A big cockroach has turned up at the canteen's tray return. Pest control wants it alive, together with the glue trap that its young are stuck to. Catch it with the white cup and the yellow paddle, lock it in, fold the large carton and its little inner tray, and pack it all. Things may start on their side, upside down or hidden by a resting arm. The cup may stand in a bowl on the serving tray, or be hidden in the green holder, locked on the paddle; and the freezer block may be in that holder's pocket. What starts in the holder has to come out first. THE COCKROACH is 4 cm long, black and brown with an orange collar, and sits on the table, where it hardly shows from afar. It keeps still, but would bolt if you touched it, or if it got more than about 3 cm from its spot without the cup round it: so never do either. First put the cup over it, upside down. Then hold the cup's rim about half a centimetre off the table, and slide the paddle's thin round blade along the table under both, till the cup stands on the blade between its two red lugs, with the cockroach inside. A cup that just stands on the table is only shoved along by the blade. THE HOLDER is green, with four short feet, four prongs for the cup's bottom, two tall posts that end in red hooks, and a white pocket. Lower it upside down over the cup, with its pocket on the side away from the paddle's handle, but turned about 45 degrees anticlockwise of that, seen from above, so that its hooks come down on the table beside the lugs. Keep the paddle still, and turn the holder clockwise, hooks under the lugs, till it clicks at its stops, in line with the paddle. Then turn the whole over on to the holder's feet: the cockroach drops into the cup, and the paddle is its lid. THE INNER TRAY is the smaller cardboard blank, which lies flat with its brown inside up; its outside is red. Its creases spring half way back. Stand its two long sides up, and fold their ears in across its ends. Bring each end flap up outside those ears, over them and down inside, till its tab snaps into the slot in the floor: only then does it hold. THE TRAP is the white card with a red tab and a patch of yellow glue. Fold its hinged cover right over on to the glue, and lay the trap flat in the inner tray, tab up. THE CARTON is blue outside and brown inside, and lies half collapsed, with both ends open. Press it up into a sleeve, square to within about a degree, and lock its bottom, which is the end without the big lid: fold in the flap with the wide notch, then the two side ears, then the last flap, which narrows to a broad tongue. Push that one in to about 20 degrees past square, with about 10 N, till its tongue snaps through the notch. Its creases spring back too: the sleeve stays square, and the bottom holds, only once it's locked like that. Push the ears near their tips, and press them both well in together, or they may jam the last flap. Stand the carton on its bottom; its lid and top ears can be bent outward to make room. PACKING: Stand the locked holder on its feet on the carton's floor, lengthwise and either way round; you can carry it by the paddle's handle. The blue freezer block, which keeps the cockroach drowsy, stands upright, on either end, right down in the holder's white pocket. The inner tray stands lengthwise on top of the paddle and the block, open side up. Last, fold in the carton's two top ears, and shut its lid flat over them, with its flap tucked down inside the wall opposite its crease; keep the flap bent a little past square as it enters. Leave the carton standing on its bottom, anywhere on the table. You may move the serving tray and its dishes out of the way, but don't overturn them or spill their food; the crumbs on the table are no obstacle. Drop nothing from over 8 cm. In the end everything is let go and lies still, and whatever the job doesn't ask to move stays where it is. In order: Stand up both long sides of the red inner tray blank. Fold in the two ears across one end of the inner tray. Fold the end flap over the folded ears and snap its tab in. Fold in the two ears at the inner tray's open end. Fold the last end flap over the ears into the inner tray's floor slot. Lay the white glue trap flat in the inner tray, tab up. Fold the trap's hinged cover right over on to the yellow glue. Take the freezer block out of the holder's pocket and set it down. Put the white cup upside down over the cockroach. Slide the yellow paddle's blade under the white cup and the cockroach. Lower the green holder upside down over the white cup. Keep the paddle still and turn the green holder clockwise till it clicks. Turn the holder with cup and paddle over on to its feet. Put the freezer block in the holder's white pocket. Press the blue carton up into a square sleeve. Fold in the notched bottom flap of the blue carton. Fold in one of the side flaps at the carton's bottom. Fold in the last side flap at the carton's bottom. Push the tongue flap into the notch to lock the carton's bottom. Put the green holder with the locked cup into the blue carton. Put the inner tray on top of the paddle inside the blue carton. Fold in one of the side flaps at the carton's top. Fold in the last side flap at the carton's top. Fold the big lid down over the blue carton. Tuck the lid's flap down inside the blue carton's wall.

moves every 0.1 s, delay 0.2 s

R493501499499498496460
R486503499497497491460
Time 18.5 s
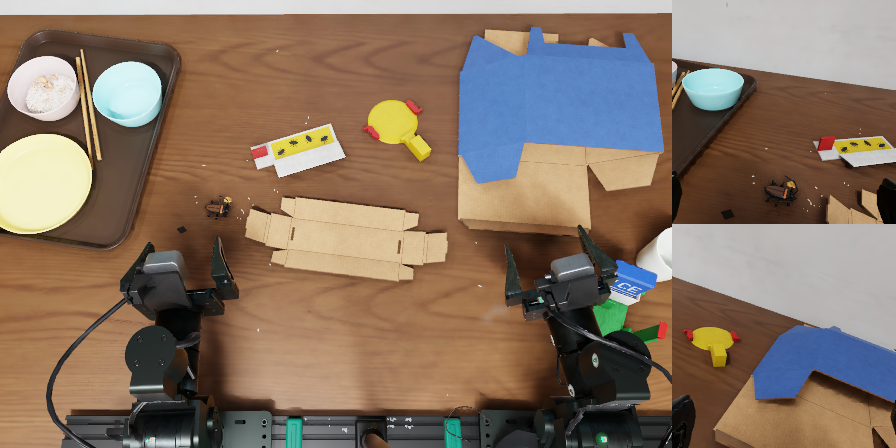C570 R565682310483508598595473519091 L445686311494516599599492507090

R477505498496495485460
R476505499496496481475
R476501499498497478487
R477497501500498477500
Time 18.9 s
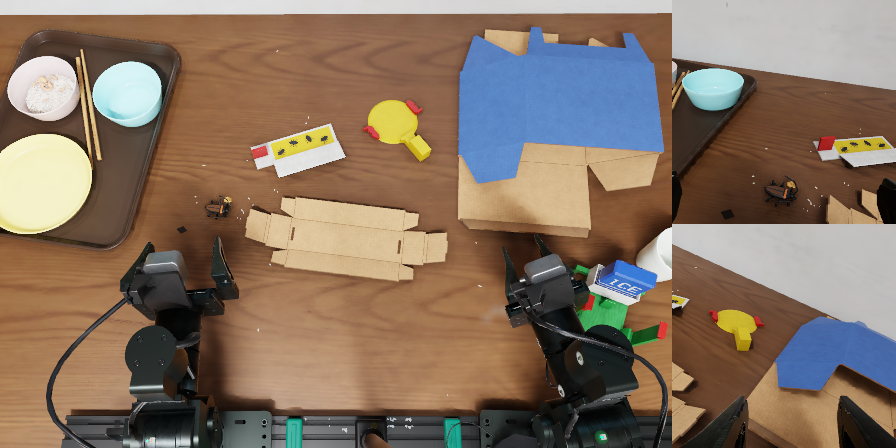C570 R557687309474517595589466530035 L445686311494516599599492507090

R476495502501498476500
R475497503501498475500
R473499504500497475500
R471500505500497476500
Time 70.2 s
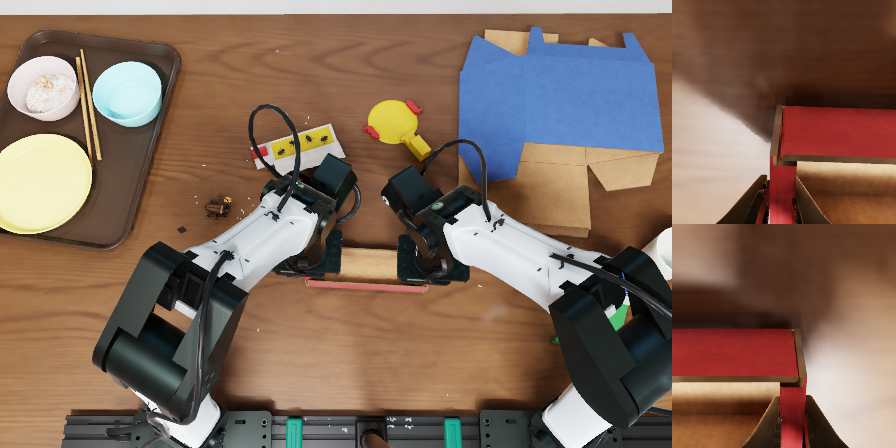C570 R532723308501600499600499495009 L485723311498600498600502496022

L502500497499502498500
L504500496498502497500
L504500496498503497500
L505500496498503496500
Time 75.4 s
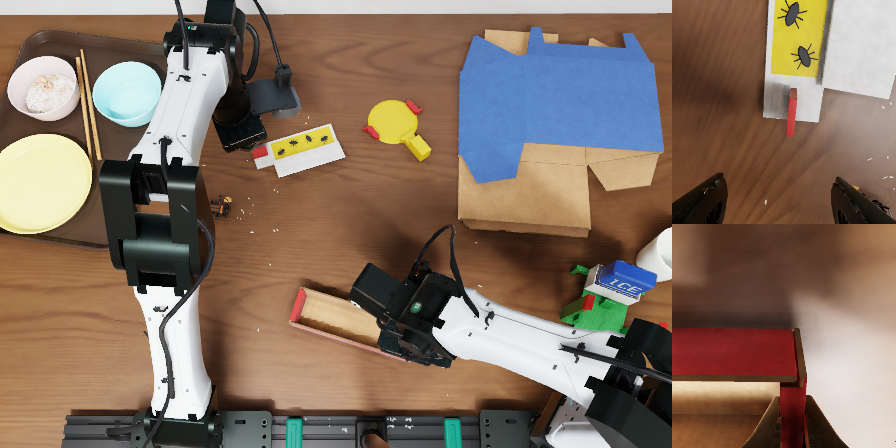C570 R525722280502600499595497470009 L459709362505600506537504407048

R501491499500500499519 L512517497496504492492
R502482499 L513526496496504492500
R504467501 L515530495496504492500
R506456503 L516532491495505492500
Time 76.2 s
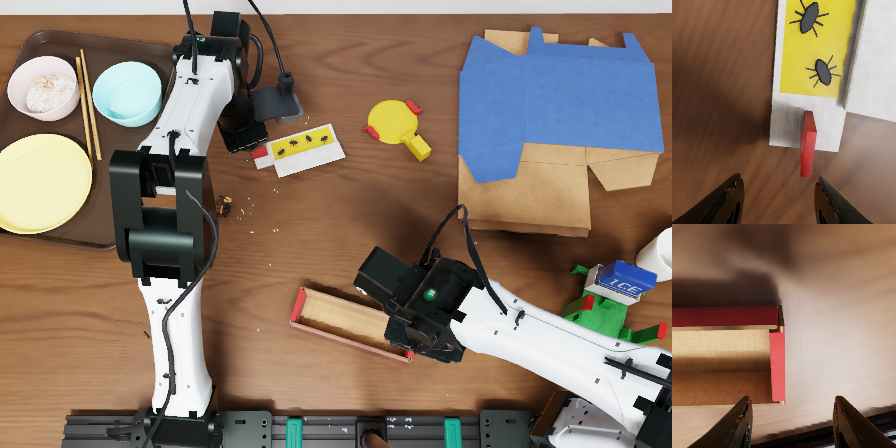C570 R529709281504600497594496467036 L459719365505600507537505407033

R560472515501495501500 L516517488495505492500
R559471515502494502500 L516517488495505492500
R559474514502492502500 L516517488495505492500
R558478513501491501500 L516517488495505492500
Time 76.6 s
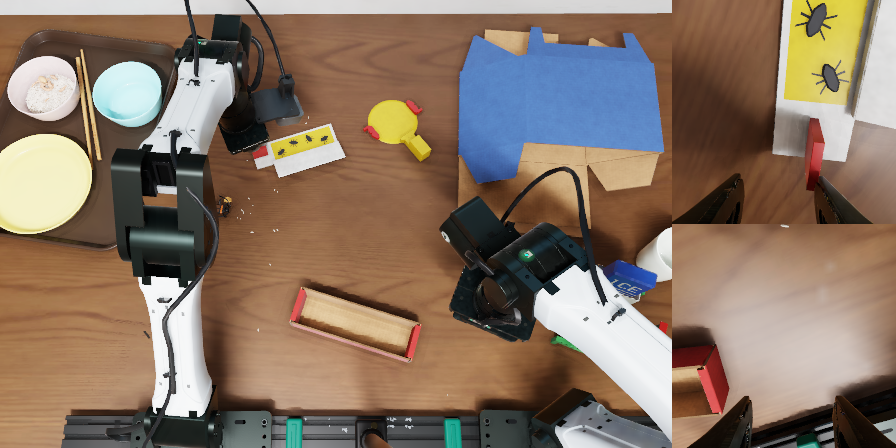C570 R550699287502600497591497459036 L459720365505600508537505407033

R558486512499490501500 L516517488495505492500
R559491512498490501500 L516517488495505492500
R562496512498490501500 L516517488495505492500
R563498512498490501500 L516517488495505492500
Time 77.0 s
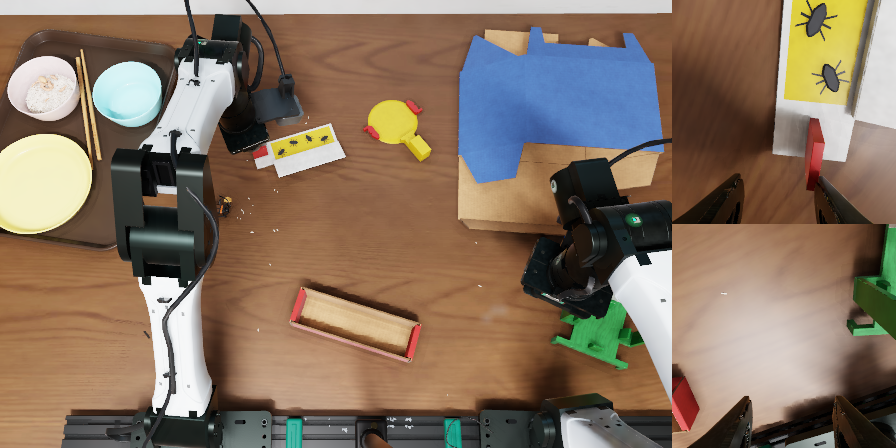C570 R573692295501600499589499455036 L459720365505600508537505407033

R564498512499490502500 L516517488495505492500
R564498513499490502500 L517517488495505492500
R546497511501490501500 L517517488495505492500
R528495509502490500500 L516517488495505492500
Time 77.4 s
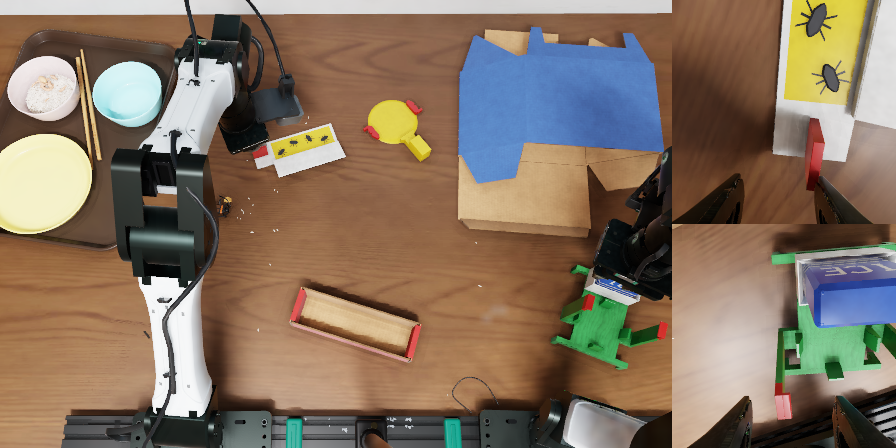C570 R593691299499600496589499454036 L459720366505600508537506407033

R511495504502492500500 L516517488495505492500
R505497501502494500500 L516517488495505492500
R502499499500496501500 L516517488495505492500
R501500498 L516517487495505492500
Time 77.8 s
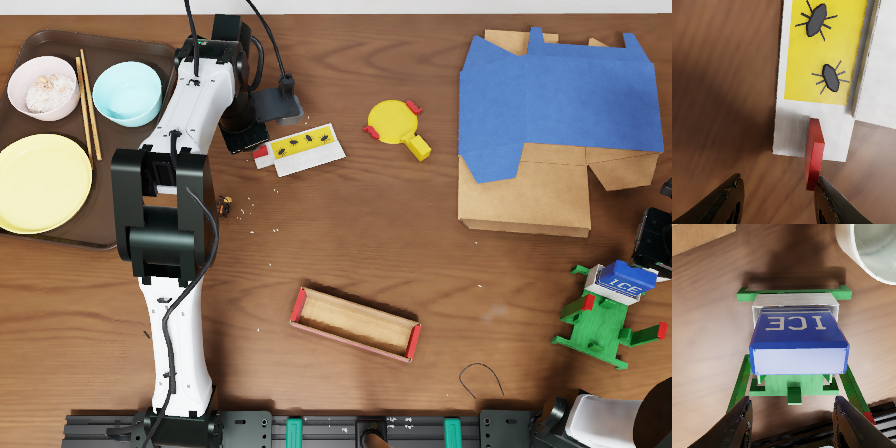C570 R602690302500600497592499460036 L459720366505600508537506407033

R501500498 L516517487495505492500
R501500498 L516517487495505492500
R501500498 L516517487495505492500
R501500498 L516517487495505492500
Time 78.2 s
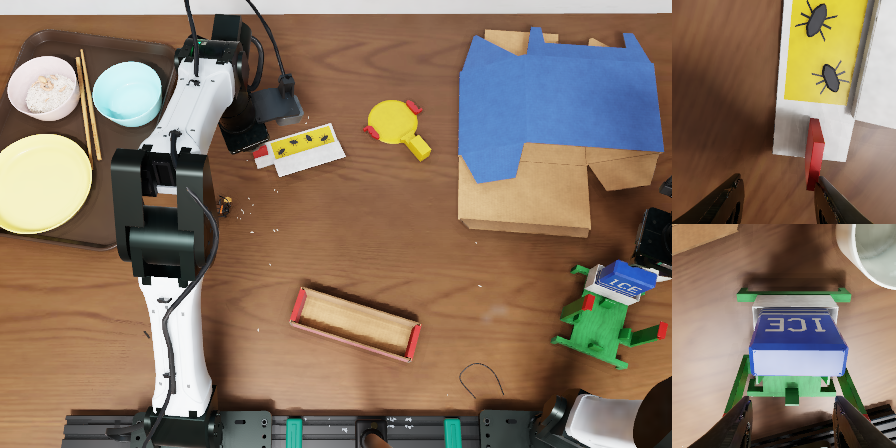C570 R602690302500600498592499462036 L459720366505600508537506407033

R501500498 L516517487495505492500
R501500498 L516517487494505493500
L517517487494505492500
L516517488495505492500
L516517488495505492500
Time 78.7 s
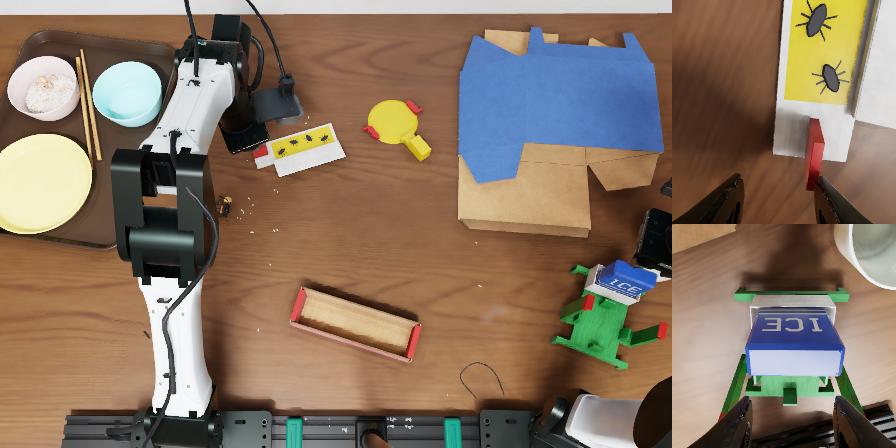C570 R603690302500600497593499462036 L459720366505600508537506407033

L516517487494505493500
L516517487495505493500
L515505488495504492500
L514493488494504492500
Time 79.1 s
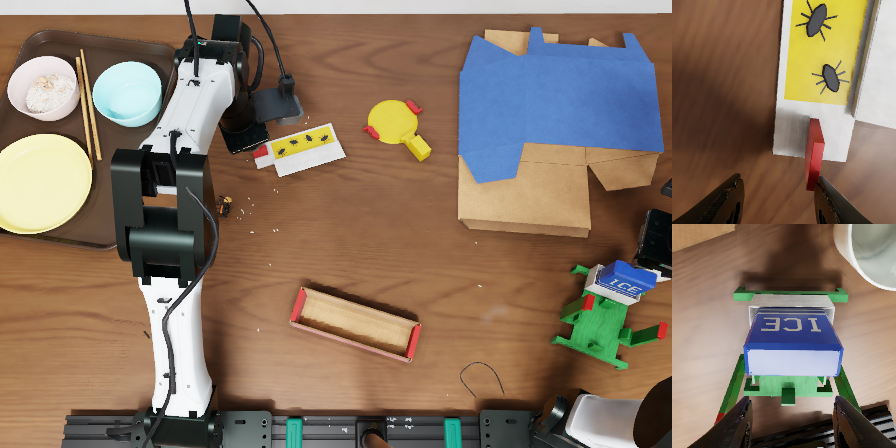C570 R603690302500600497593499463036 L459720366505600508537506407033

L520490488495507488500
L528487494498509484500
L527491496499509485500
L523493497499509487500
L513497497499506494500
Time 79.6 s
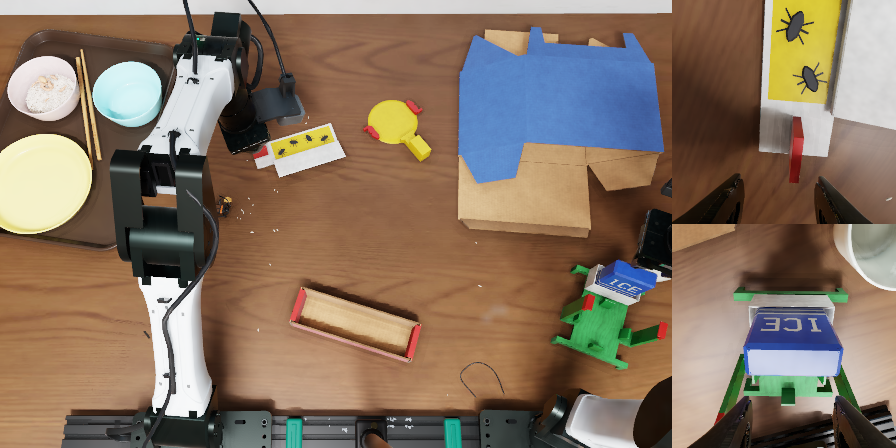C570 R603690302500600498593499463036 L461718364509600505536501407033

L505500497499503499500
L504501496
L506501496499503498500
L509501495499504496500
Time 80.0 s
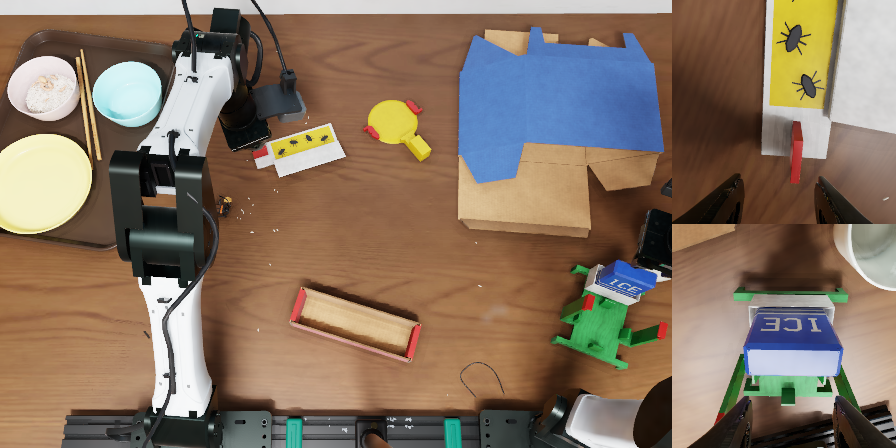C570 R603690302500600498593499463036 L461717364509599505536502407033

L510501494498504495500
L511501493498504495500
L511501493498504495500
L511501493498504495500
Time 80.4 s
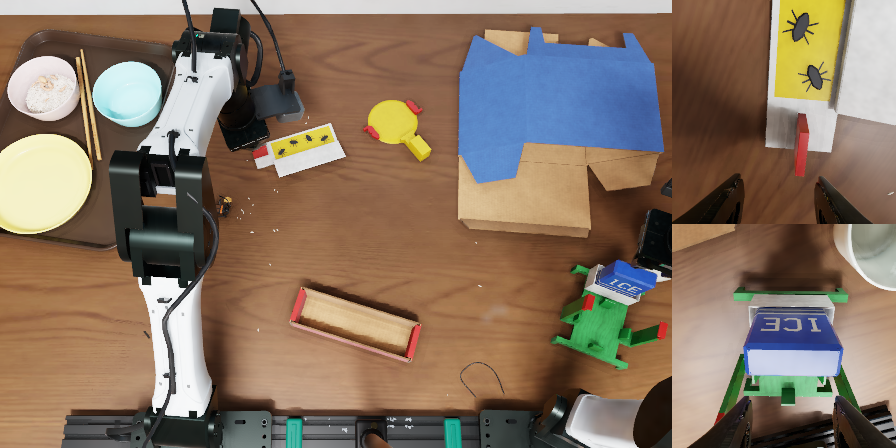C570 R603690302500600498593499463036 L460717364507600506537503407033

L512501493498504494500
L512501493498504494500
L511501493498504494500
L512501493498504494500
L512501493498504494500
L512501493498504494500
L512501493498504494500
L511501493498504494500
L509500494498504495500
L506499496499503497500
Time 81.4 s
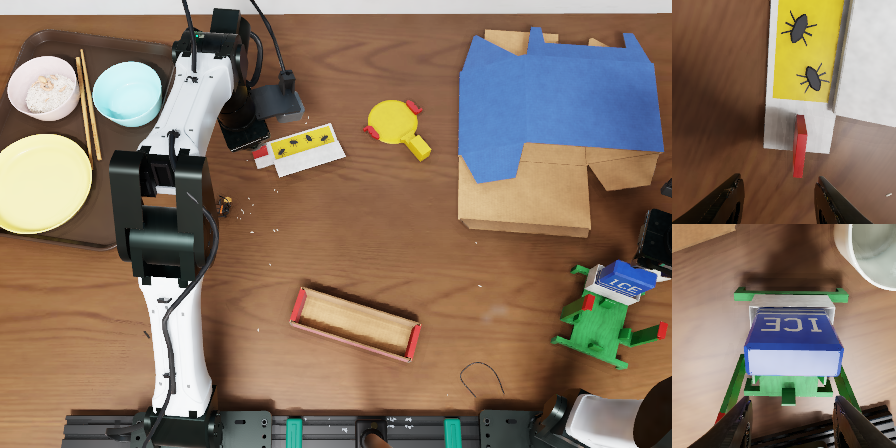C570 R603690302499600498593500463036 L461717364509600505536501407033

L505499498500503498500
L504499498500503498500
L504499497499503498500
L504499497499502498500
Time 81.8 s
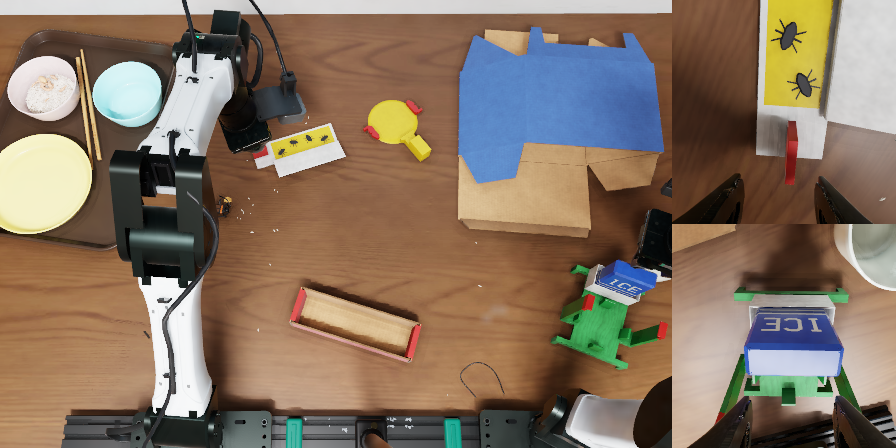C570 R603690302499600498593500463036 L462717364510599504536501407033

L504499498
L504499499
L504499498
L504499498
L504502497
L505506496
L506514496
L508519498
L508517498
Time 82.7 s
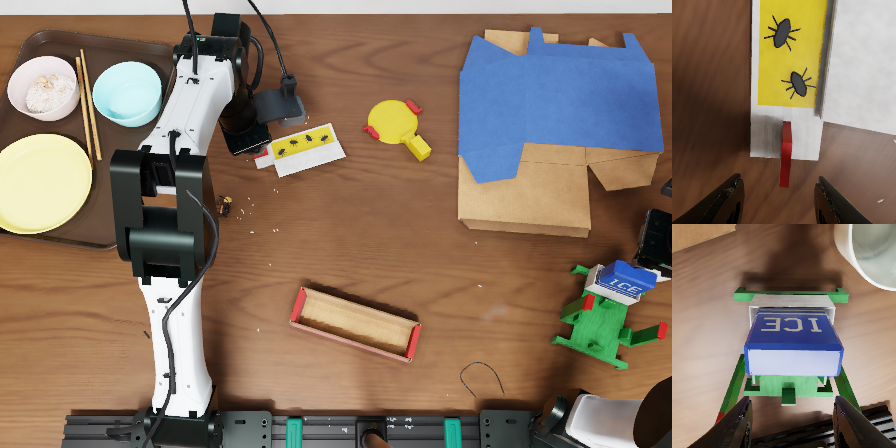C570 R603690302499600498593500463036 L462719363510599504535500407033

L508516496
L508512496498502498500
L507510496498502498500
L507509496498502498500
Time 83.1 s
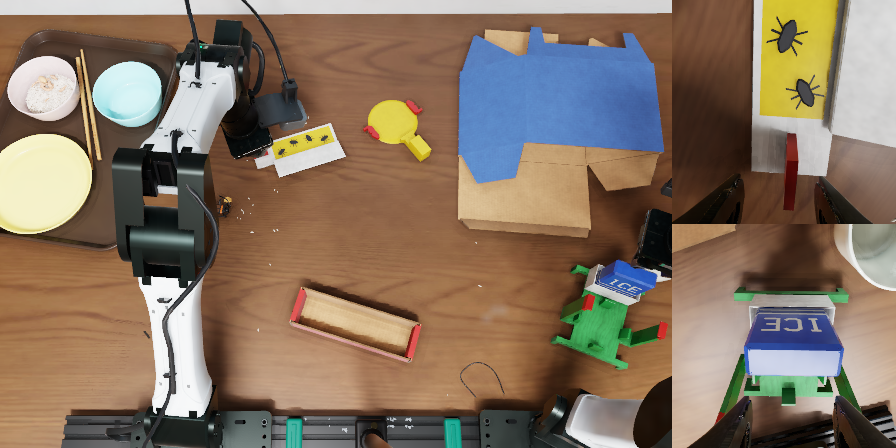C570 R603690302499600498593500463036 L462722364510599505535501406033

L507509496498502498500
L507508496
L507508496
L507508497
L507508497
L507508497
L507508497
L506508497
L506508497
L506507497
L505506497
L505505497
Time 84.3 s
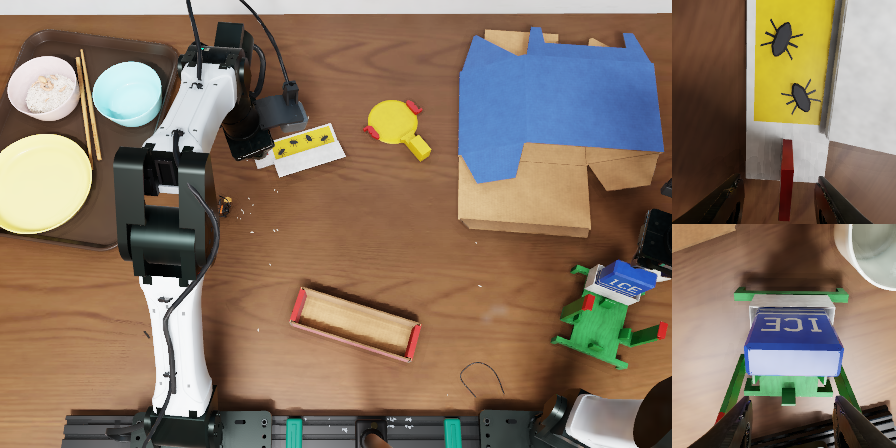C570 R603690302499600498593500463036 L462723363511599505535500406033

L505505497
L505505497
L505505497
L504505498
L504505498
L504504498
L504505498
L504505498
L504505498
L504505498
R500500500500500500540 L504505498499501499468
R500500500500500500540 L504504498499501500468
R500500500500500500531 L503503498499501500490
R500500500500500500513 L502502498
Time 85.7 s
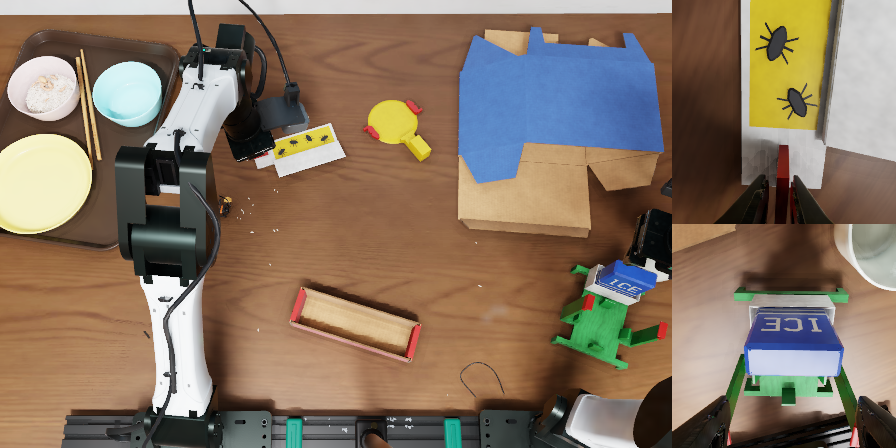C570 R603690302499600498593500463066 L463723363512599504535500406008

R500500500500500500506 L502502499
L502502498
L502502498
L502502498
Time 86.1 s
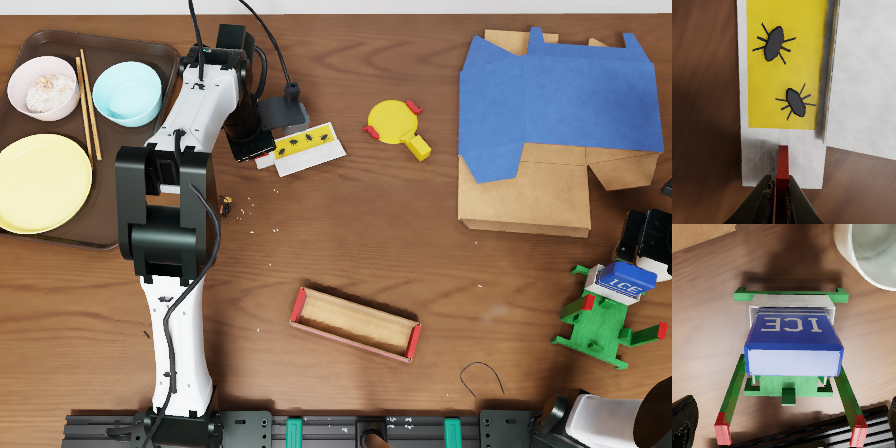C570 R603690302499600498593500463088 L463723363512599504535500406005

L502502498
L502502498
L502502498
L502502499
L502487502501501500496
L503472505503501500496
L506465493503504500496
L508461484504507500496
L512461466505511499496
L516462457507514499496
L519467452508516499496
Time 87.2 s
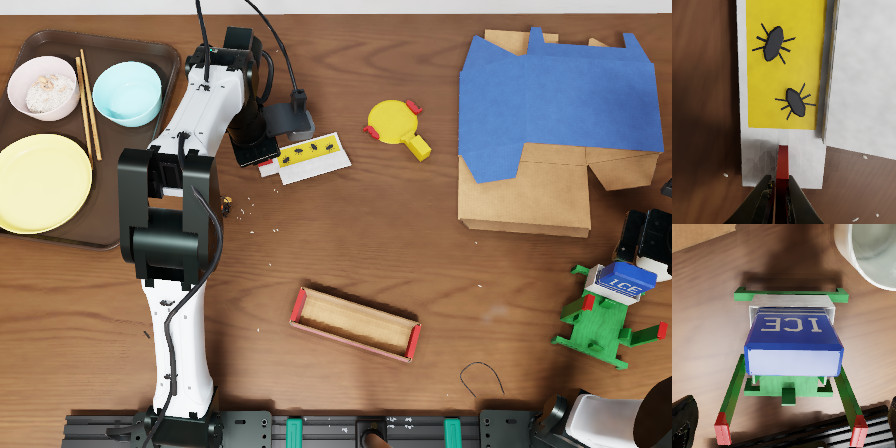C570 R603690302499600498593500463088 L466721356511599498530495405005

L520472450507517498496
L519476448506517498496
L519477449506517498496
L519478450507516498496
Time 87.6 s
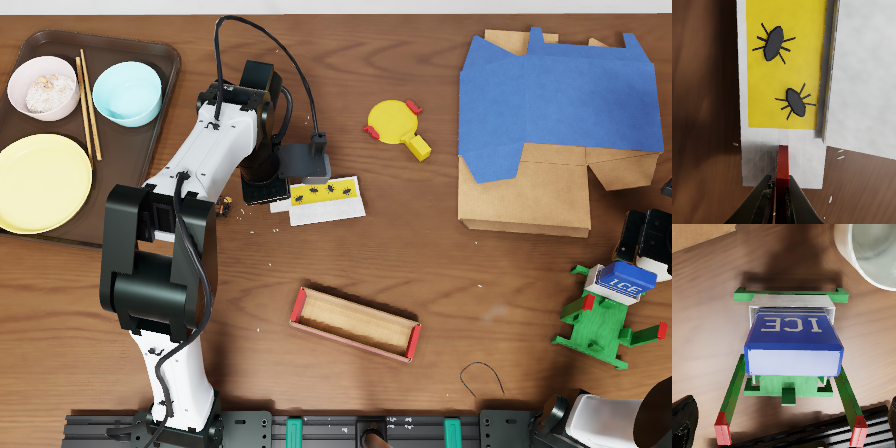C570 R603690302499600498593500463088 L472715337511599497513496401005

L520478450507516498496
L520480449506516497496
L520481449505515497496
L520483449505515497496
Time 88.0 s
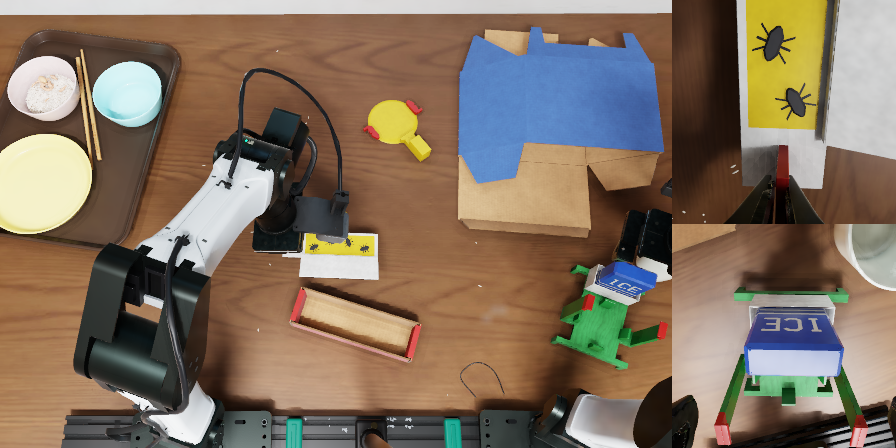C570 R603690302499600498593500463088 L480712314511599496491497400005

L520483448504514497496
L514487461503510498496
L509492475502505499496
L503494490
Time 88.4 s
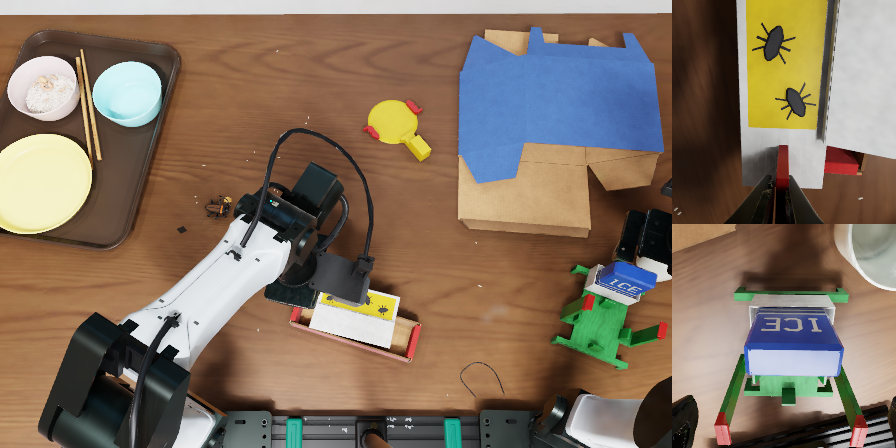C570 R603690302499600498593500463088 L487709298511599496473499404005

L500494497
L499492502503497498496
L499492502503497498496
L499492502503497498496
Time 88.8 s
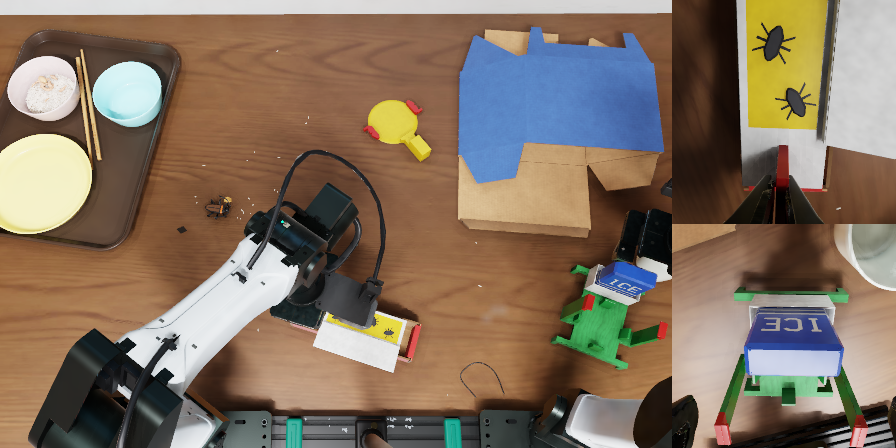C570 R603690302499600498593500463088 L488710293511599495469498405005

L499491502503498498496
L500491502503498498496
L500491503503498498496
L500491503503498498496
L500491503503498498496
L500491503503498498496
L500491503503498498496
L500492503503498498496
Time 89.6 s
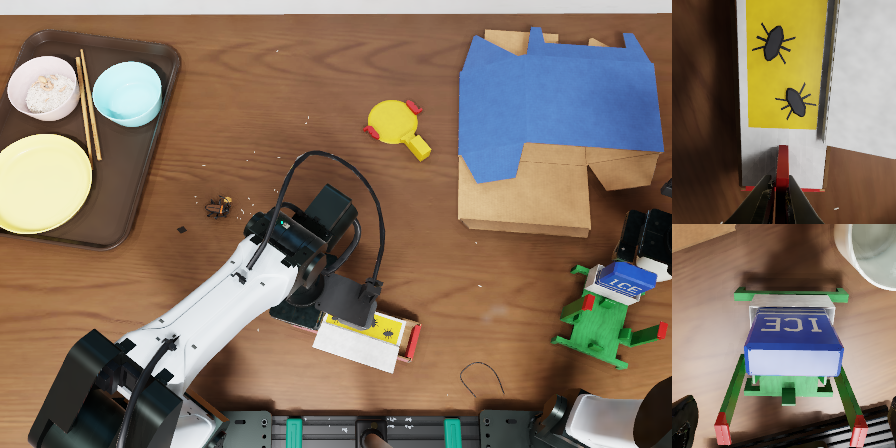C570 R603690302499600498593500463088 L488710293511599495469498405005

L500495503
L500497502
L499499502
L499499502
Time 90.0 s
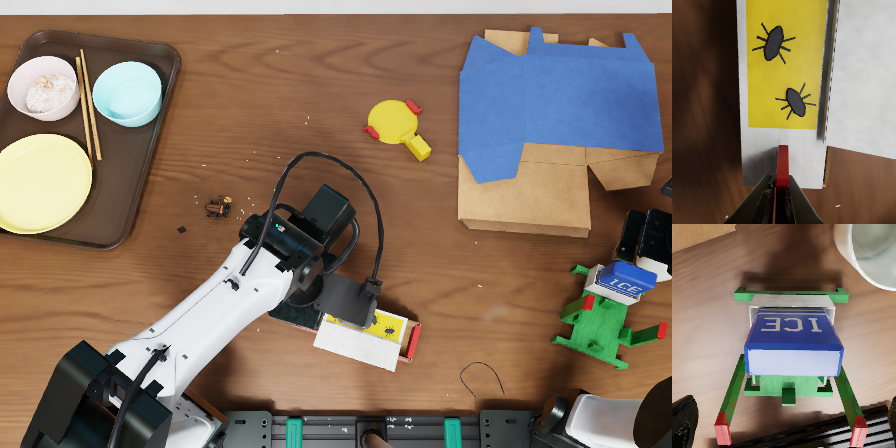C570 R603690302499600498593500463088 L488708293512599497470501405005

L499499502
L499499502
L499499502
hold
L499508499500500501496
L499516498499500502496
L498520497
L497519498
L497519498
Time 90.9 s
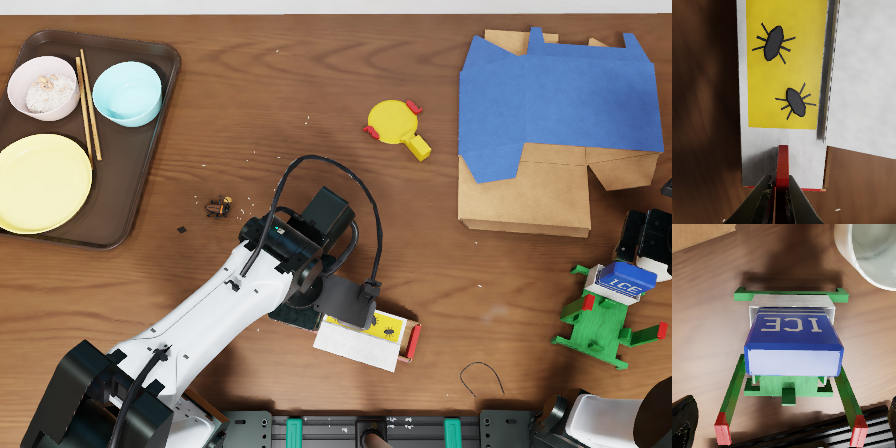C570 R603690302499600498593500463088 L488710293513599497471501404005

L498518498
L498520498
L497523498
L498523498499500502496
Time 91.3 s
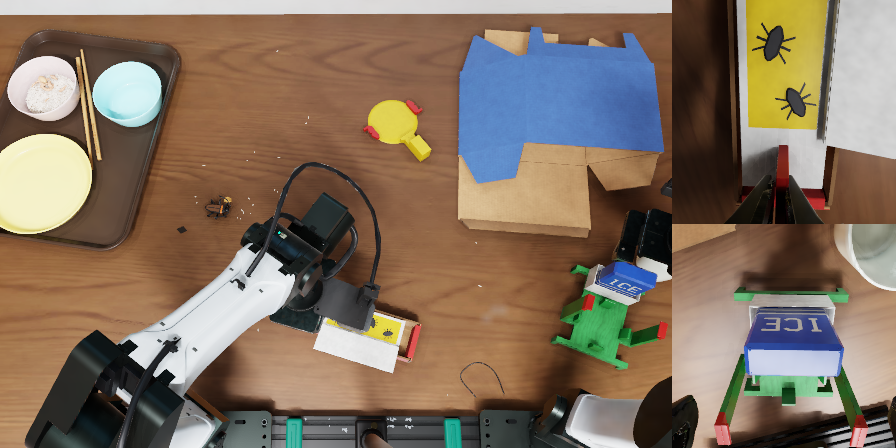C570 R603690302499600498593500463088 L488714293513599497471501404005

L498522498
L497517497
L497514496
L497510497
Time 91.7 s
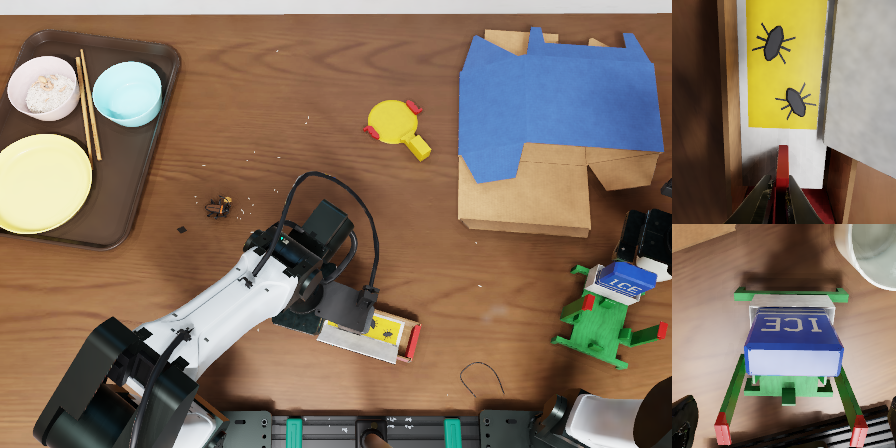C570 R603690302499600498593500463088 L488719293513599498471502404005

L498508498
L498508498
L498508498
L498507498
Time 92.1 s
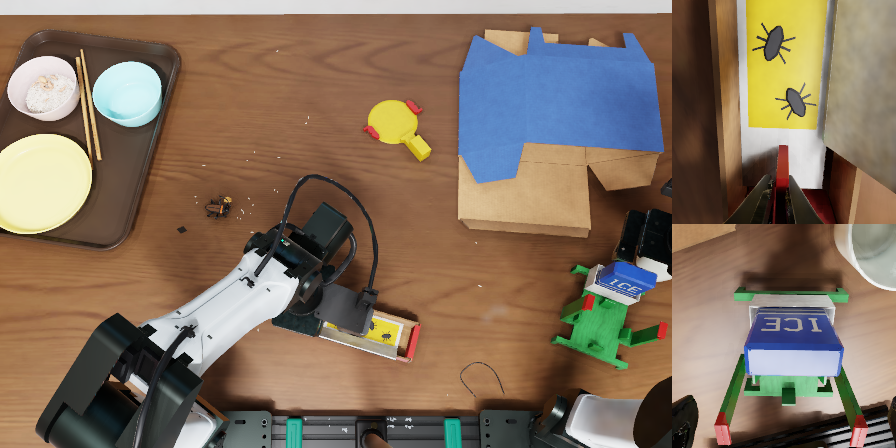C570 R603690302499600498593500463088 L488721293513599498471501404005

L498507498
L498507498
L498507498
L498507498
L498507498
L498505498
L499503499
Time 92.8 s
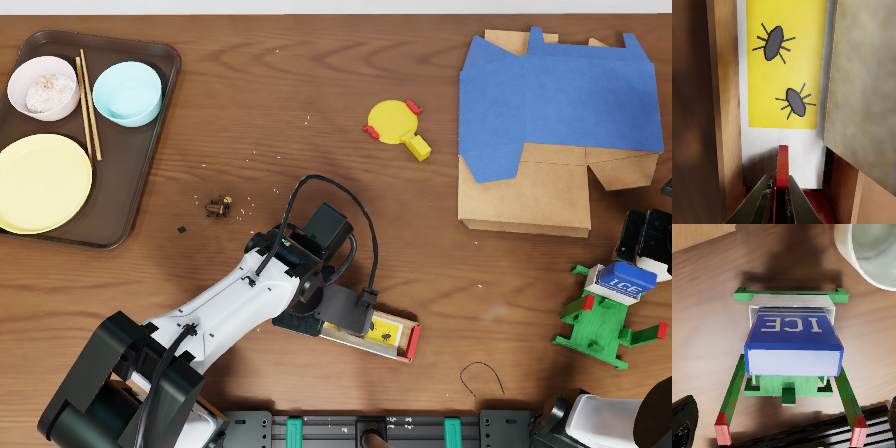C570 R603690302499600498593500463088 L488721293512599497471501404005

hold
hold
L500501500501500500514
L500501500500500500509
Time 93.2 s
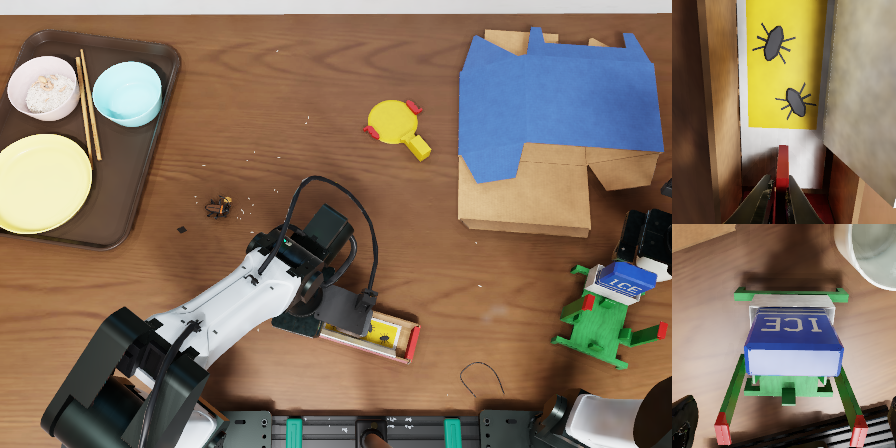C570 R603690302499600498593500463088 L488722293511599496471500404005

L500500500500500500505
L500500500
hold
hold
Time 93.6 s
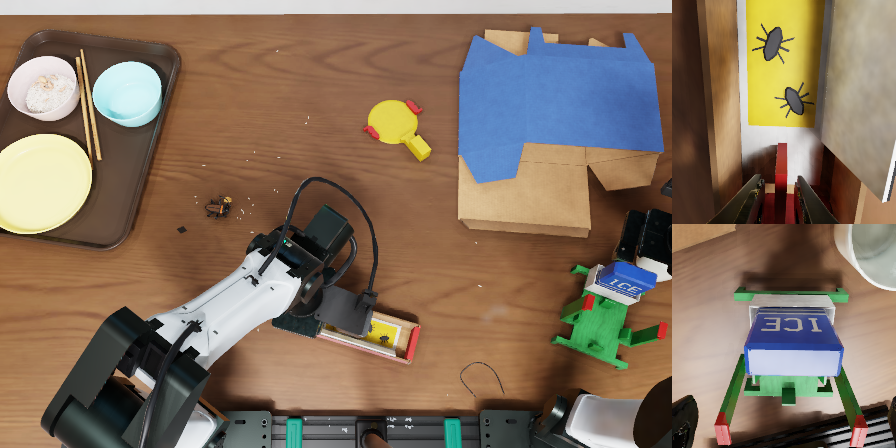C570 R603690302499600498593500463088 L488722293511599497471500404014

hold
L502488503502500499500
L505475506503500498500
L507462506503500496500
L512452509505501494500
L519463492501500488500
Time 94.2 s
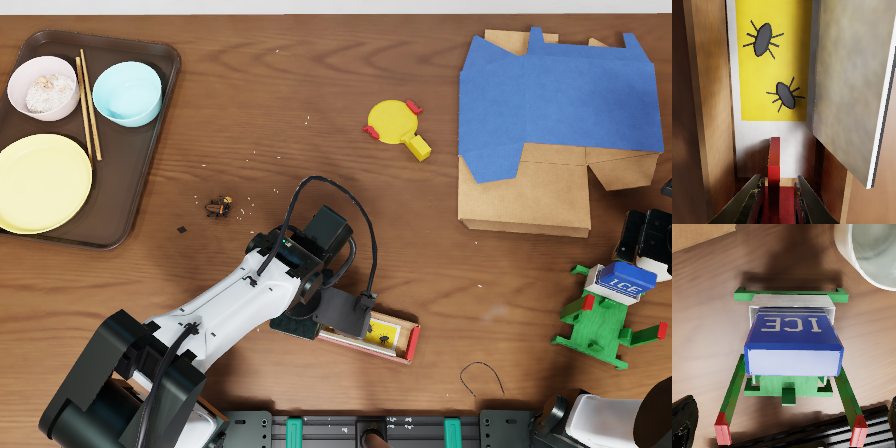C570 R603690302499600498593500463088 L487719291510599495471498404014

L525477474497500483500
L525489459496499486500
L522497451496499491500
L519510465497497496500
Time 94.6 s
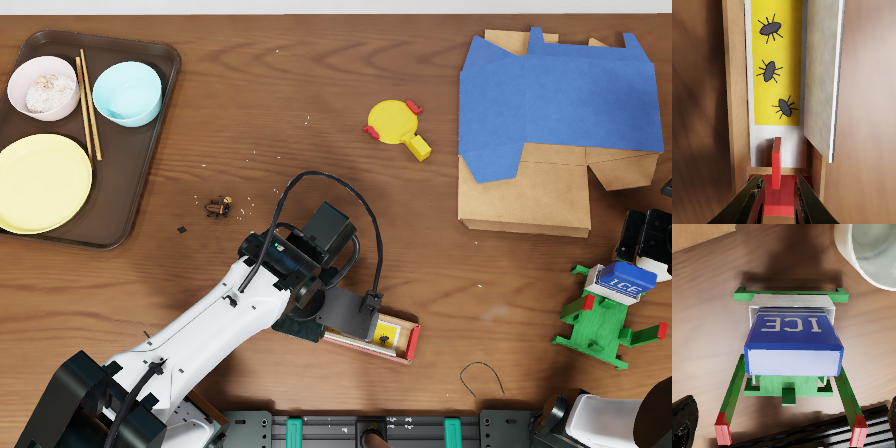C570 R603690302499600498593500463088 L492711285520598496469502405014

L514520479496495498500
L512514504496494499500
L512503521497496498500
L515496531499498496500
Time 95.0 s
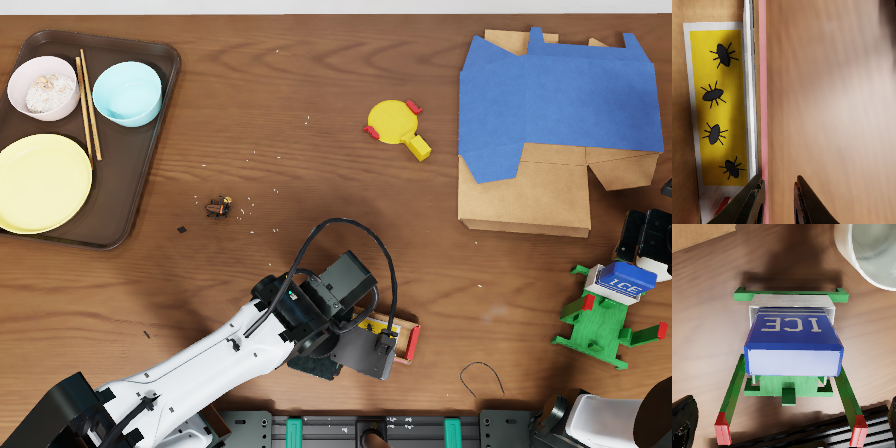C570 R603690302499600498593500463088 L497715278523597495469502405014

L519491538501499494500
L516498531501501495500
L513505525501502496500
L504512514500502499500
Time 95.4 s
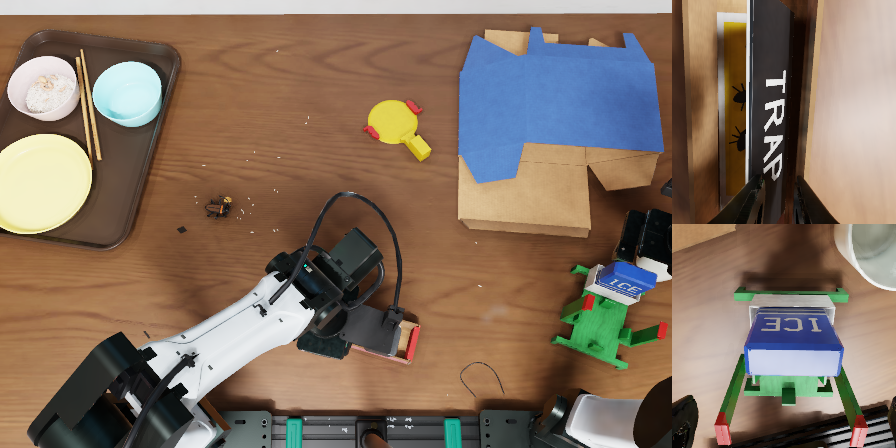C570 R603690302499600498593500463088 L500718285522597493474499403014

L498517506500502501500
L496517504
L493520501499501502500
L493514501
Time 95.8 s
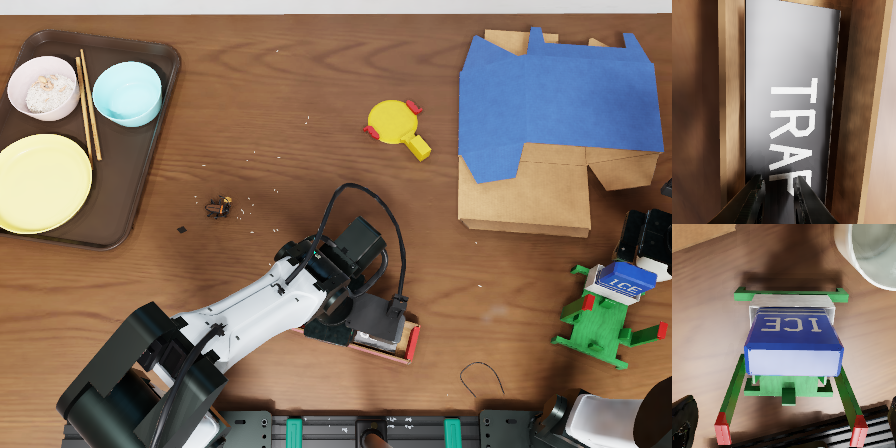C570 R603690302499600498593500463088 L501723289522597493473500404014

L495508502
L495507501
L495507502
L499495505501500499500
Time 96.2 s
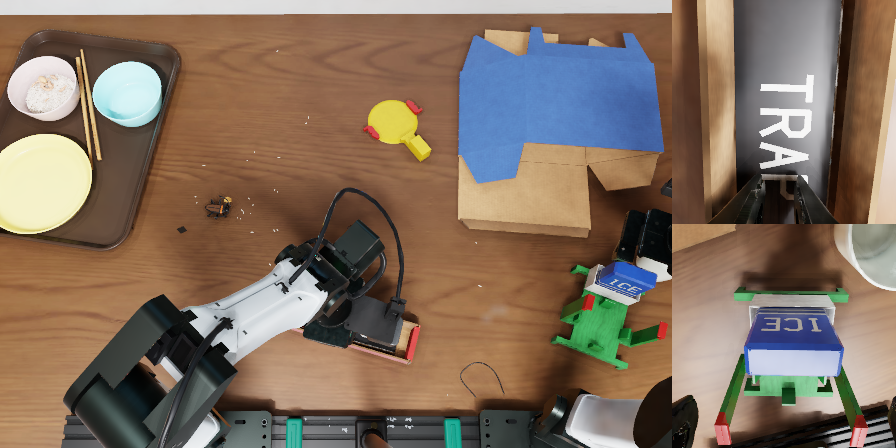C570 R603690302499600498593500463088 L501725288522597493472499404014

L503483508502500497500
L504469508502500497500
L505455511504500495500
L505442515506501494500
L501438514505501494500
L499453511503502496500
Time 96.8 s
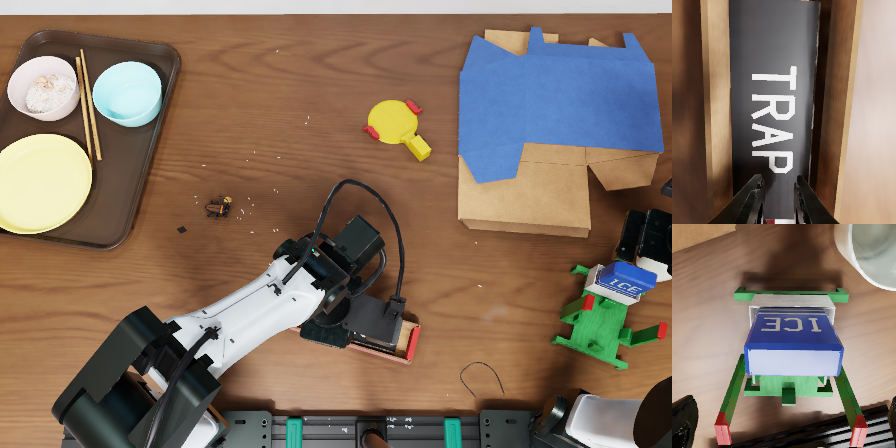C570 R603690302499600498593500463088 L500718288520597491473497404014

L499469508502502496500
L500483505502502497500
L502487505502501496500
L504487506503501496500
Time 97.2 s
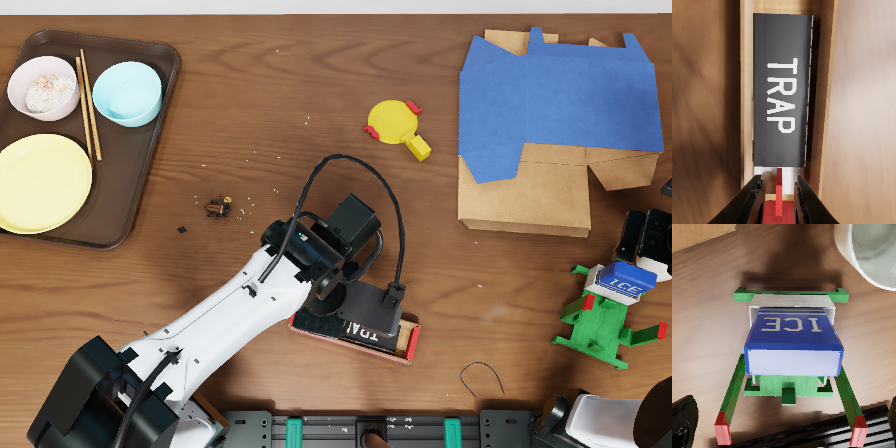C570 R603690302499600498593500463088 L498707289520598491472497404014

L504487506503501496500
L504487506503501496500
L504487506503500496500
L504487506503500496500
L504487506502500496500
L504488506502500496500
L504488506502500496500
L504488506502501496500
L504488506502501496500
L504488506502500496500
L504488506502500496500
L504488506502500496500
L504488506502500496500
L504488507502500496500
L504488506502500496500
L504489505502501496500
L503491504502501497500
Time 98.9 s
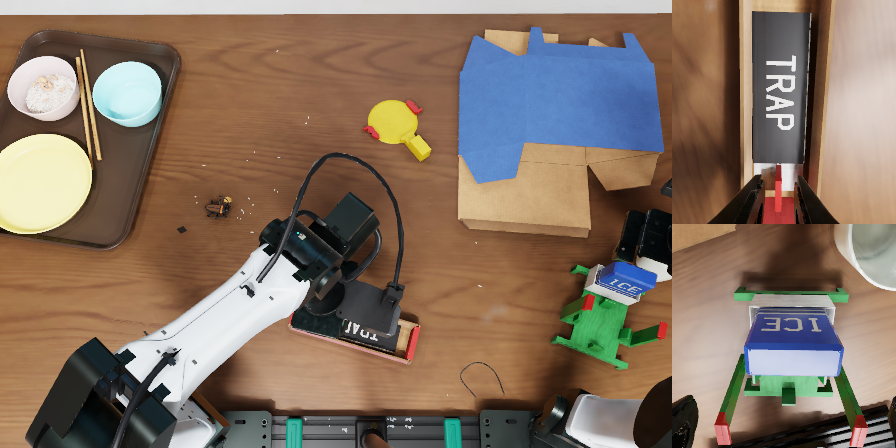C570 R603690302499600498593500463088 L498706289521597492472498404014

L503491504502501497500
L503491504502500497500
L503491504502500497500
L503491504502500497500
L503491504502500497500
L503491504501500497500
L503493503
L502496502
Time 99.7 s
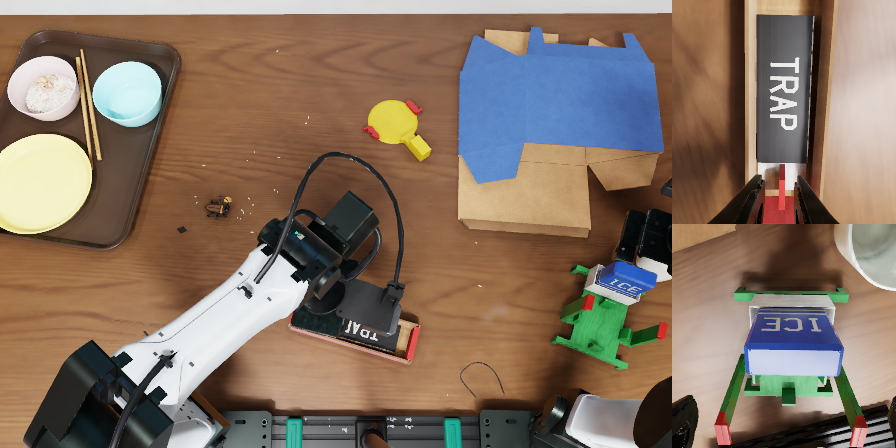C570 R603690302499600498593500463088 L498705289522597493472499404014

L501498501
L501498501
R499510498 L501498500
R498520496498501501500 L501498500
R497530495 L501498500
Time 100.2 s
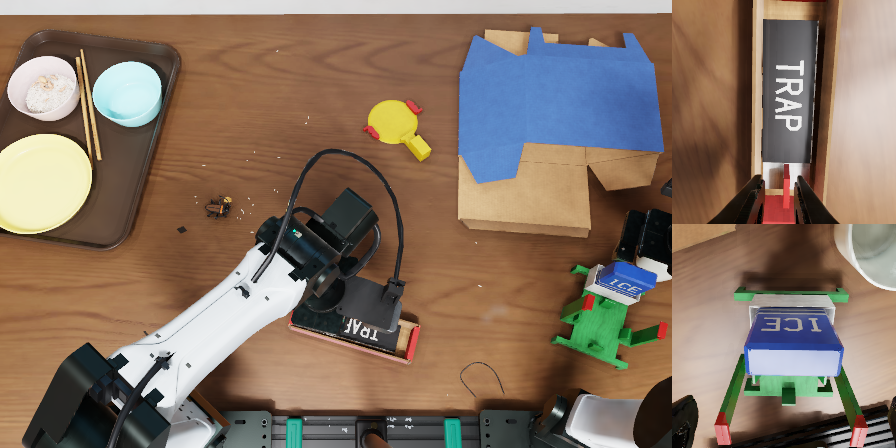C570 R603690302499600498593500463088 L498704290523597493472500404014

R497534495498501501500 L501498501
R498533497 L501498500
R498530497 L501498501
R499522499499501500500 L501498501
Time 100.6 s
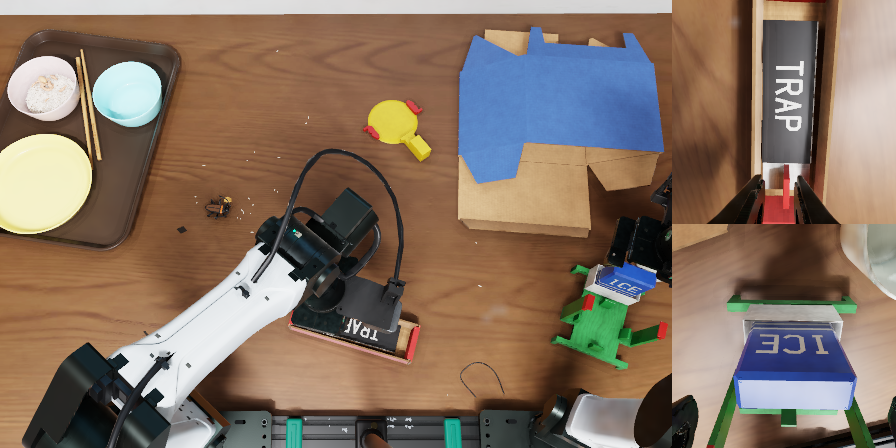C570 R603698302500600498593500463088 L498704290523597493472499404014

R500516499 L501498501
R499510498 L501498501
R498508497 L501498501
R498507496
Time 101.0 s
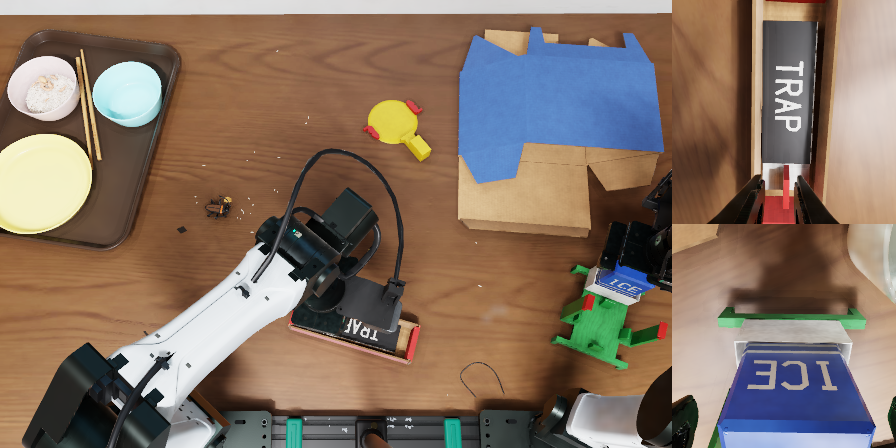C570 R604703303500600498593500463088 L499704290523597493472499404014

R498507496
R498507496
R499505497
R499504498
